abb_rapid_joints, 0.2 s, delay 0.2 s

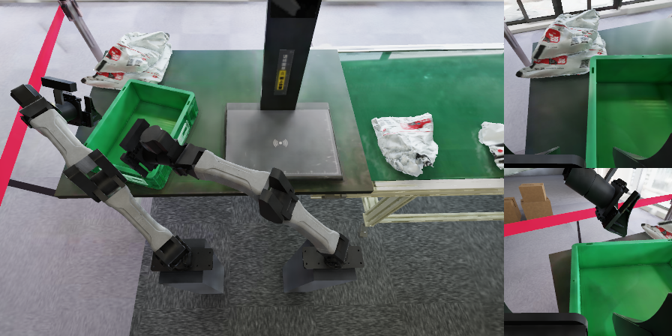R joints 65 141 137 -17 -4 -2, 282 376 184, 33 87 -36, 93 -36 0, 67. L joints 45 139 144 -57 44 45, 467 588 171, 81 -18 -57, -25 -97 -5, 68. Camera -140 34 914, 47 -2 -88, -2 -100 1
T_ROB_R: MoveAbsJ [65.0,141.5,136.8,-16.5,-3.9,-1.7], vmax, fine, tool0;
T_ROB_R: g_MoveTo 67.4;
T_ROB_L: MoveAbsJ [45.5,139.5,144.2,-57.0,44.2,45.4], vmax, fine, tool0;
T_ROB_L: g_MoveTo 68.0;

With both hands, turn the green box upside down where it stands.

T_ROB_R: MoveAbsJ [65.3,144.7,138.9,-18.2,-6.0,-2.7], vmax, fine, tool0;
T_ROB_R: g_MoveTo 69.4;
T_ROB_L: MoveAbsJ [45.8,142.5,145.0,-59.7,45.8,46.3], vmax, fine, tool0;
T_ROB_L: g_MoveTo 68.5;
